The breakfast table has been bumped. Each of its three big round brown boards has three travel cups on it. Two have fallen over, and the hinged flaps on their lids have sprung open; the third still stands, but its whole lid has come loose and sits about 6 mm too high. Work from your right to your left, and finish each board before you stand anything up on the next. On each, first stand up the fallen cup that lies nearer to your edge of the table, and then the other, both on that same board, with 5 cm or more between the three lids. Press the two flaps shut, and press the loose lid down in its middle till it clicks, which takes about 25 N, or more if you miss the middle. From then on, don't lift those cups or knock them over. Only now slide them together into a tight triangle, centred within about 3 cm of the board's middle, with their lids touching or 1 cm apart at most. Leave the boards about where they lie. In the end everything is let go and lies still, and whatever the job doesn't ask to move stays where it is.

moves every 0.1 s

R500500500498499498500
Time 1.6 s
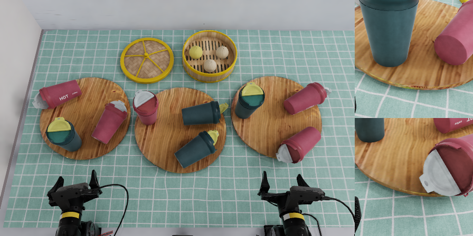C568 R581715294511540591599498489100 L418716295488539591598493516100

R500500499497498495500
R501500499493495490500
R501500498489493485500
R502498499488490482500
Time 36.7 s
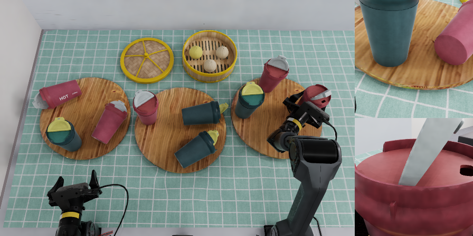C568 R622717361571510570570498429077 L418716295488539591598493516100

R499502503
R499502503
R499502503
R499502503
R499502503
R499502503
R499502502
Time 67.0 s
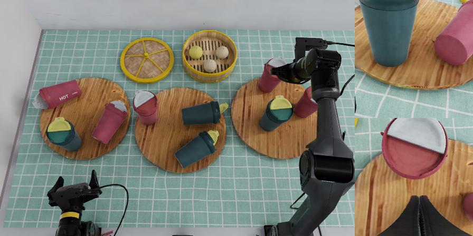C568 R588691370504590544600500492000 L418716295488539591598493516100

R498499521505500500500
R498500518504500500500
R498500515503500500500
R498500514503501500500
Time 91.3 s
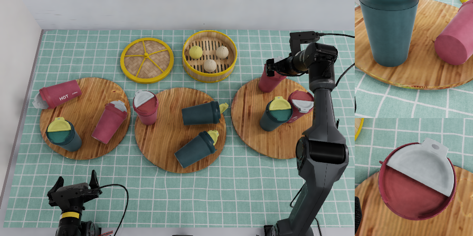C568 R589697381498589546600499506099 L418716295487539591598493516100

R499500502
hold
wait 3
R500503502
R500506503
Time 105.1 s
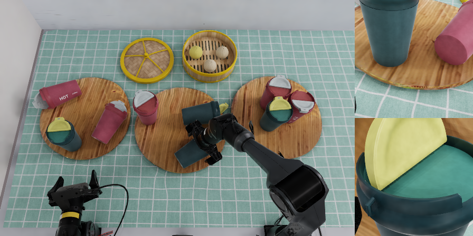C568 R518729321482598503552512416099 L418716295487539591598493516100

R499510499
R500507499
R500506499
R501505499
R501505499
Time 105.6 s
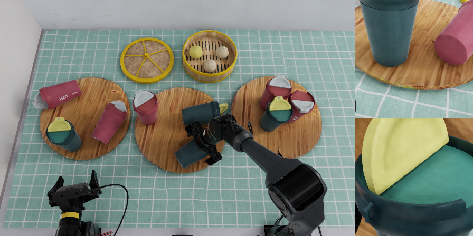C568 R518730321482598503552512416099 L418716295487539591598493516100

R501505499
R500504499
R500503500
hold
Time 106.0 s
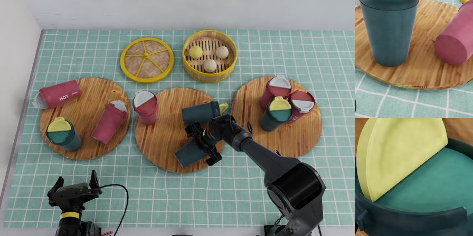C568 R518732320482598502553511416099 L418716295487539591598493516100

hold
hold
hold
R500499500500499500467
R500499500500499500467
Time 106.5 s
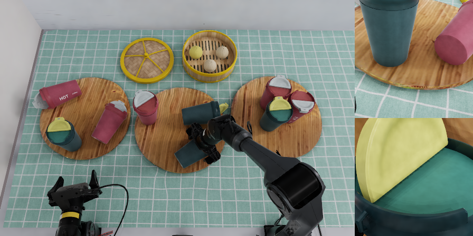C568 R518732320482598502554511416081 L418716295487539591598493516100

R500499500500500500481
R500499500500500500489
R500500500500500500489
R500500500500500500489
R500496500
R500492500
R497481501503497502490
R493470502505495503490
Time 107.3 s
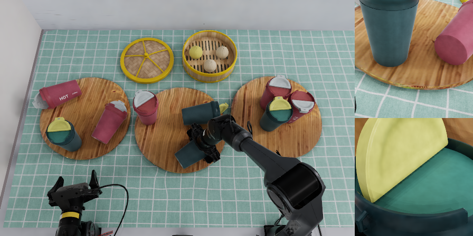C568 R518731320482598501555511417077 L418716295487539591598493516100

R486466503510489506490
R480465505515485509490
R476470506518483510490
R475474506519484511490
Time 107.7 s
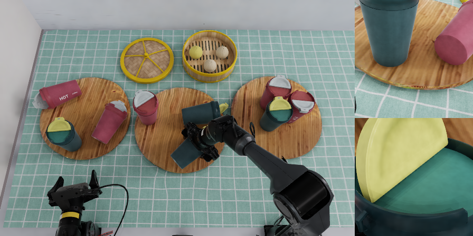C568 R513724320475596510566524429077 L418716295487539591598493516100

R474477506520485511490
R475479506520485511490
R474479507522486510490
R474479507523486510490
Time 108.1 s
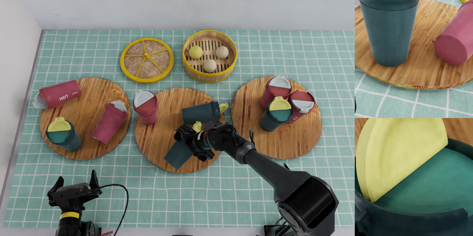C568 R505721321464591522574542448077 L418716295487539591598493516100

R475478508524487509490
R476477508525488508490
R477477509526490508490
R478476509526491507490
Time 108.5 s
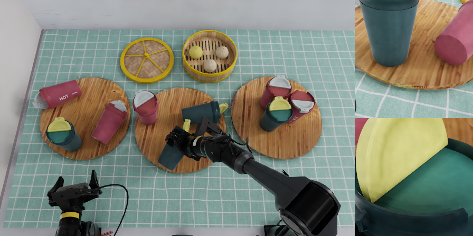C568 R498719322454582535578556471077 L418716295487539591598493516100

R480476510527492506490
R482476510528493505490
R485476510528495504490
R487475511529496503490
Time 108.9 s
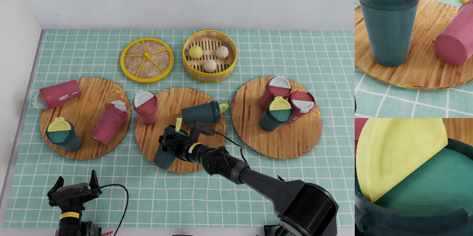C568 R493717323449570550579561494077 L418716295487539591598493516100

R489475511529497501490
R491476511529499499490
R495479510529501497490
R498483510528502496490
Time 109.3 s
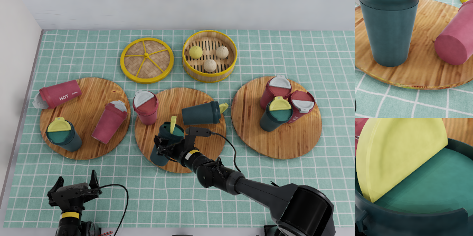C568 R490713324449556566581557514077 L418716295487539591598493516100

R500486509527503493490
R500486508527503492490
R501486506526504491490
R503486505525505490490
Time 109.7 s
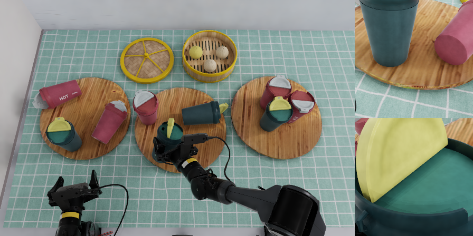C568 R490713325456543579587542526077 L418716295487539591598493516100

R503487503525506489490
R503488502524507488490
R503489500522507487490
R502489499521507487490
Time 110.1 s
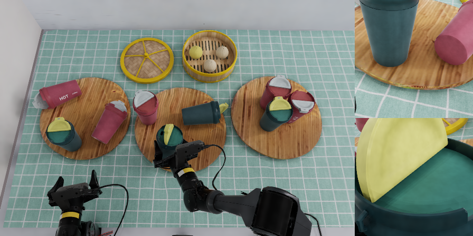C568 R491715324466532589594520528077 L418716295487539591598493516100

R500486501517506491490
R498486501515505493490
R497486500513505494490
R497487499512505495490
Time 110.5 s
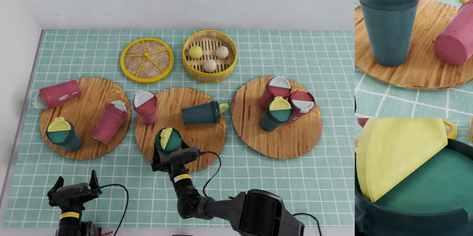C568 R490716323474525593596505526077 L418716295487539591598493516100

R498486501509503498490
R498485502507502501490
R498484503505501502490
R498484504505501503490
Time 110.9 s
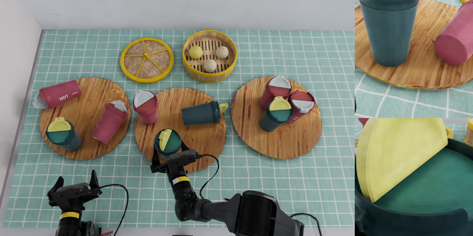C568 R490716322476523594597501525077 L418716295487539591598493516100

R498485504505501503490
R498484503505501503490
R498486503504501503490
R498491502503500502490
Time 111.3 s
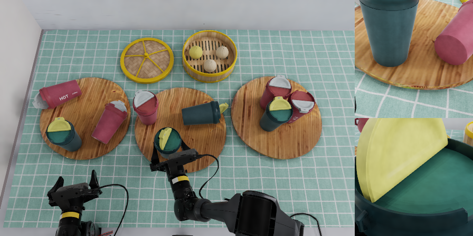C568 R490714323476520595597501524077 L418716295487539591598493516100

R498494501
R499496500
R498497499
R499498500
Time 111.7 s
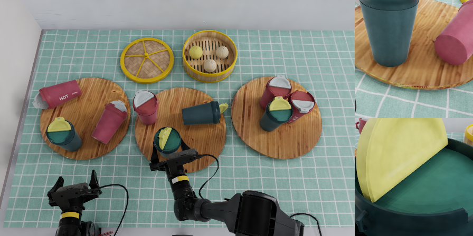C568 R490713323476519595597501524077 L418716295487539591598493516100

R499498500
hold
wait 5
R501502500
R501504501
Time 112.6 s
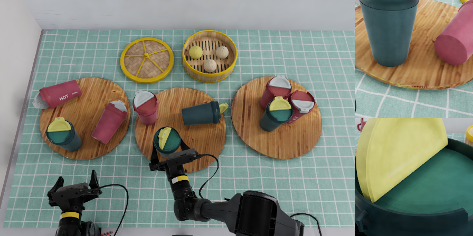C568 R490712323476518595597502524077 L418716295487539591598493516100

R501507501
R501510501
R502513501
R503516501
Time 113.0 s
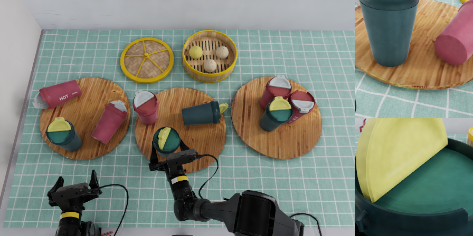C568 R489713323475517595597504525077 L418716295487539591598493516100

R504516502
R504514502
R505512501
R505511501499501497490
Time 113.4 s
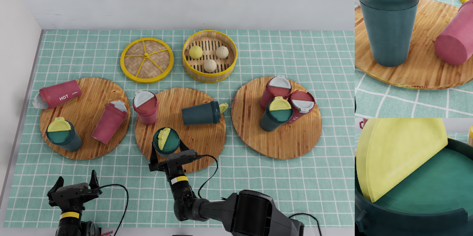C568 R489714323474517595597504525077 L418716295487539591598493516100

R505510501499501497490
R505510501499501497490
R505510501499501497490
R505509501
